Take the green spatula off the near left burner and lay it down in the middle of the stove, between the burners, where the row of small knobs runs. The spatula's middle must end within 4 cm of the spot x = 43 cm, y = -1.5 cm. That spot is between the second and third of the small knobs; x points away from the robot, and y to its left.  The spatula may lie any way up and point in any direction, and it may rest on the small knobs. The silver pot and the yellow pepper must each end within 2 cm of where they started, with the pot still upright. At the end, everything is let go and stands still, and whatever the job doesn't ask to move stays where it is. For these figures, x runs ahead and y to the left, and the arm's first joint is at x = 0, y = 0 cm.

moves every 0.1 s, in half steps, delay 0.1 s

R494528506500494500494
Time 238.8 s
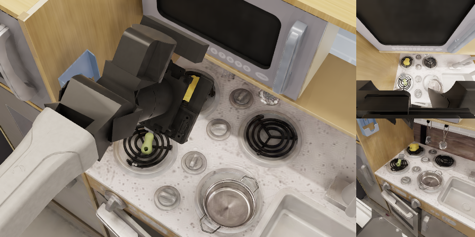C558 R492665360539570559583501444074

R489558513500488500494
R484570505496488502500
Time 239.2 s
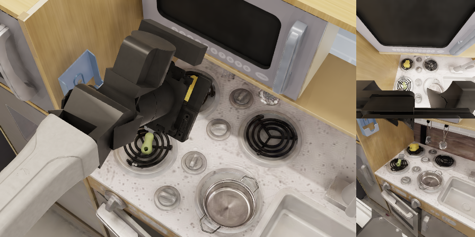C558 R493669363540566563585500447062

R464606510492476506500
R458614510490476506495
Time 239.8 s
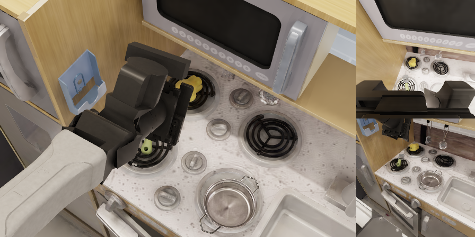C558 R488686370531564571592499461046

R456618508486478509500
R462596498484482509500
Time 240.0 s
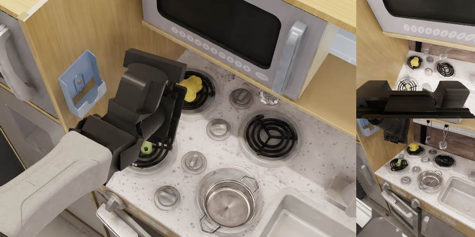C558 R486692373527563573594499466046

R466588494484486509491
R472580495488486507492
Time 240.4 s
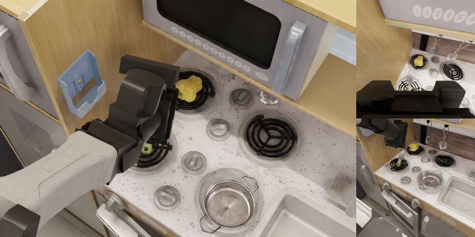C558 R485698375523563574596498471038

R469574485486490509500
R471566485486490509500
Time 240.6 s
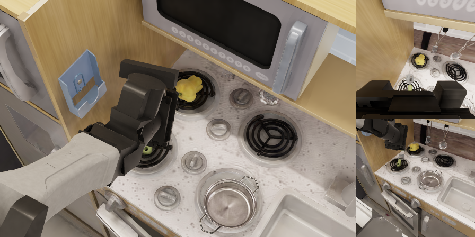C558 R484701376522564574596498473038

R473564483486490509500
R473564483488490509500
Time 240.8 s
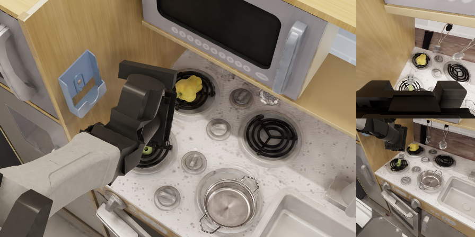C558 R484702376521564574597499474038

R473566483488492509500
R473564481486492509500
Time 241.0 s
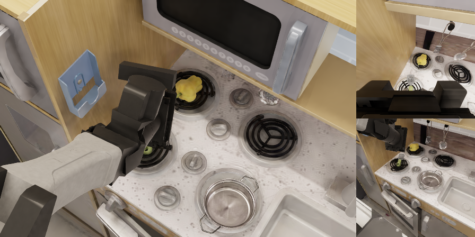C558 R483704377520563575597499475038

R473558479486494509500
R475550477486494507500
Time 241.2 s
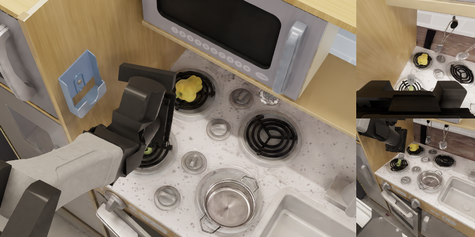C558 R483705377519564574597499476038

R477546477488496507500
R479546477488496507500
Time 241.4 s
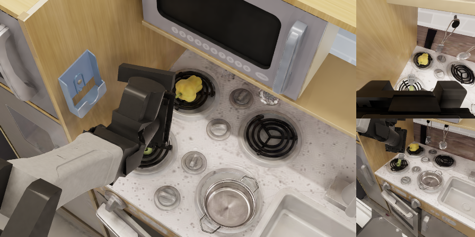C558 R483705377519564574597499476038

R479546477488496507500
R481540481488496507500
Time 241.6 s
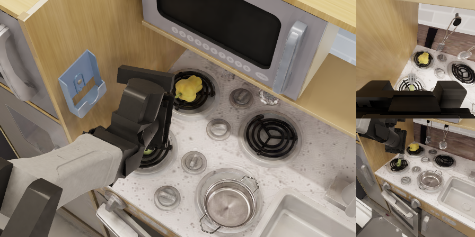C558 R482708376518566573597499477038

R487522489494498504500
R494508496
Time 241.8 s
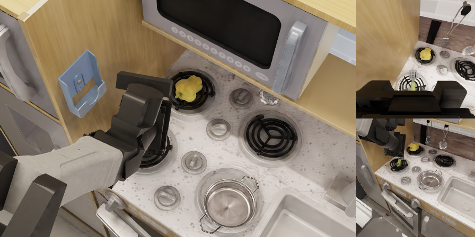C558 R480710375516568572598500478038

R498504498
hold
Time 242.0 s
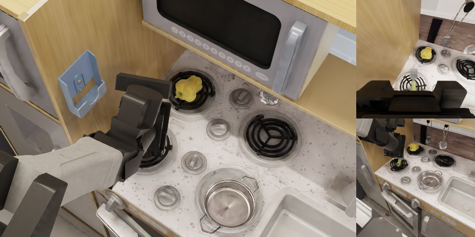C558 R480711375516568571598500478038

hold
R500516508
R501534518
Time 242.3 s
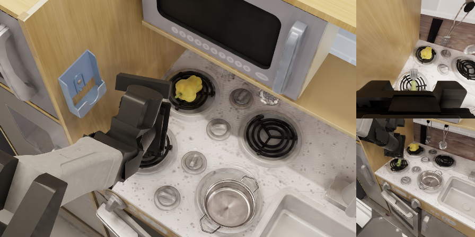C558 R480711375516568572598500478038

R499546518
R497548514
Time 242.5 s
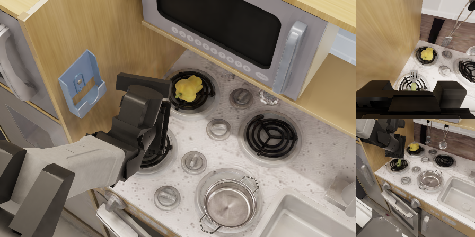C558 R480715377515568572598500479038

R500536510
R502526508
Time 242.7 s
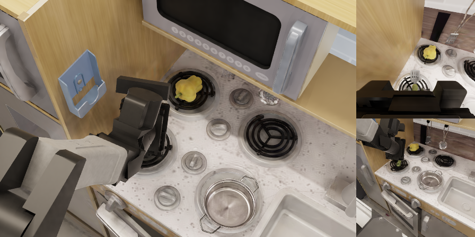C558 R479719378514568572598500481038

R504516506500504500500
R504510504
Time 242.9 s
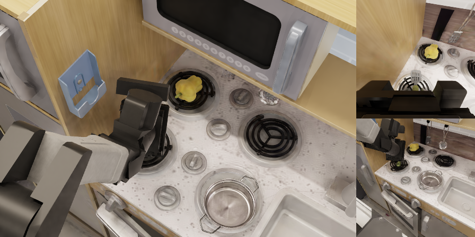C558 R479720379514568572598500481038

R506506500500504500462
R506502500500506500462
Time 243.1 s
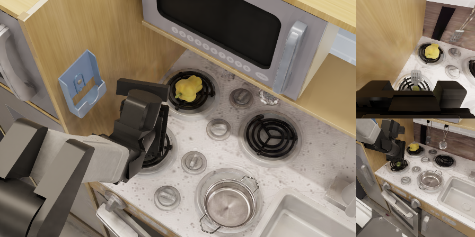C558 R479721379514568572598500481022

R506500500500506500478
R506502498498506500486
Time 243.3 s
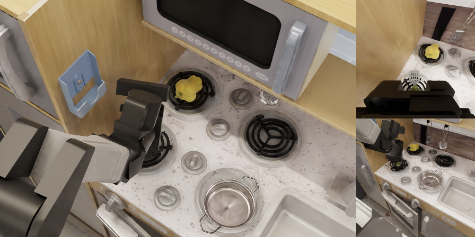C558 R479721379513568572598501481015

R506502498498506500486
R506500500500504500486
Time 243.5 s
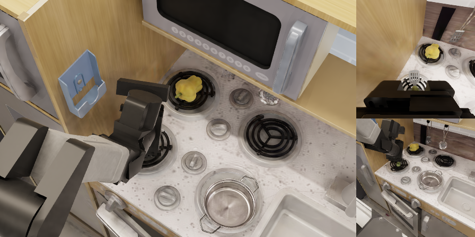C558 R479721379513568572598501481015

R506480506506504498490
R509462512510504496490
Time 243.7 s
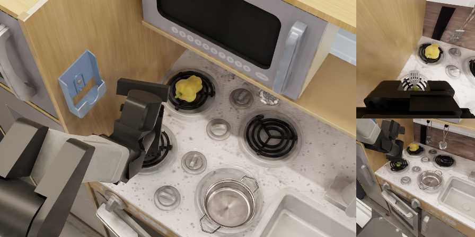C558 R479721379514568572598501480015

R511452514512502493490
R511442516516502491490
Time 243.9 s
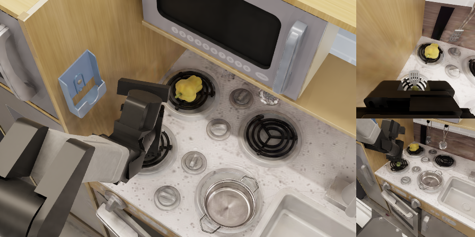C558 R479720379515568572598501479015

R509446516514500493490
R507460512512500495490
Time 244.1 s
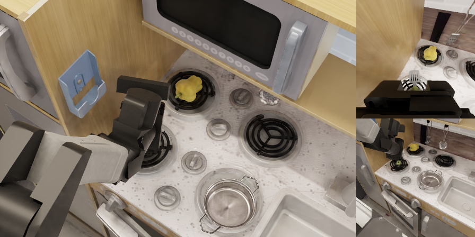C558 R480717380516565574598500479015

R504470510508500496490
R504472508508500496490
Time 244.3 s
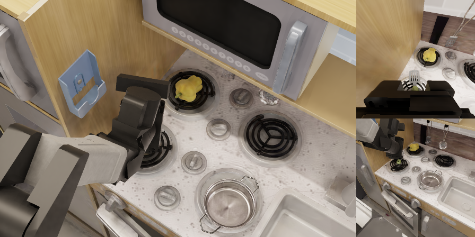C558 R480717380516565574598500479015

R504472508508500496490
R504472508508500498490
R502476508506500498490
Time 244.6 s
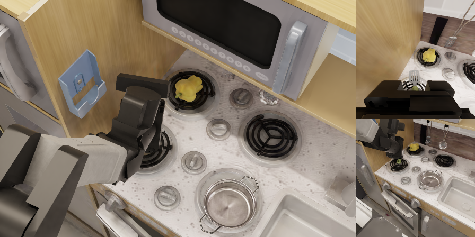C558 R480715381517564575598499479015

R502484506
R502492502
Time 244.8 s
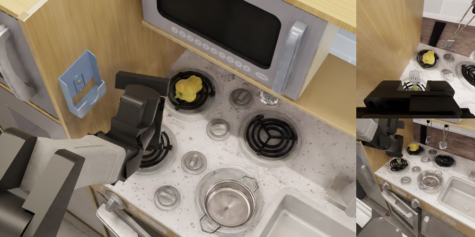C558 R480714381517563576598499479015

R500496502
hold
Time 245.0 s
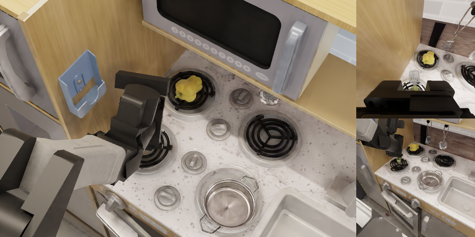C558 R480714381517563576598499479015

hold
hold
R502498502
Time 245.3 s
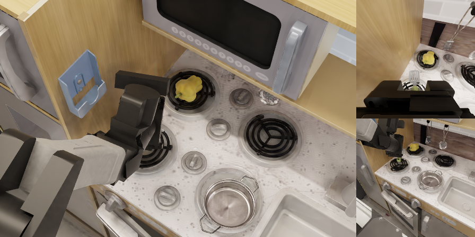C558 R480714381517563576598499479015

R502498502
R524498495500490496490
R547500488500482494490
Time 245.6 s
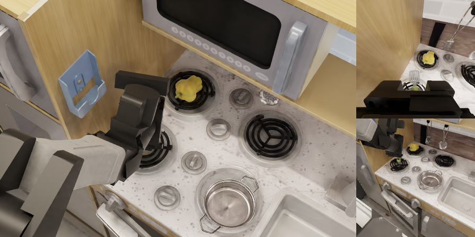C558 R480714381516563576598499479015

R571498487499470488490
R584496494499462486490
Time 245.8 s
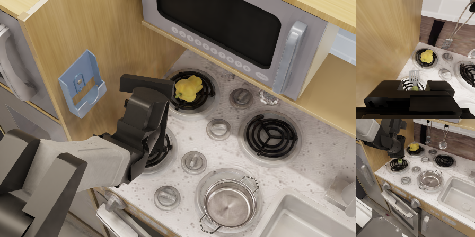C558 R486714378515564575598498482015

R562502503499462488490
R558514503499458488490
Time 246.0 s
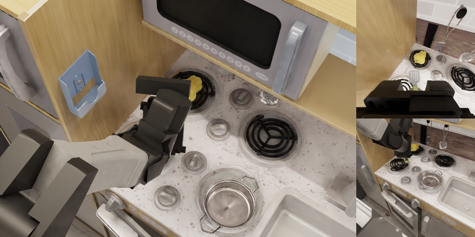C558 R494712377513564576599495488015

R558520501497456488490
R556518503497462488490
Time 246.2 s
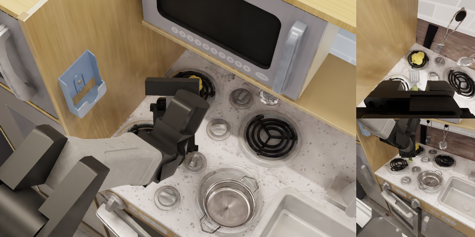C558 R498713377507565576600494496015

R552520508501464488490
R545524510501466488490
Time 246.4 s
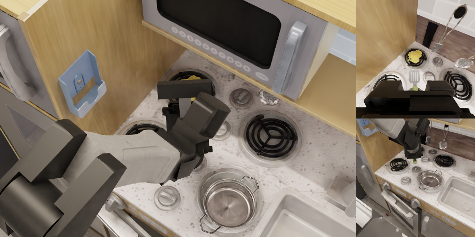C558 R502714377503565576600491504015

R540532506502470490490
R536532502500474492490
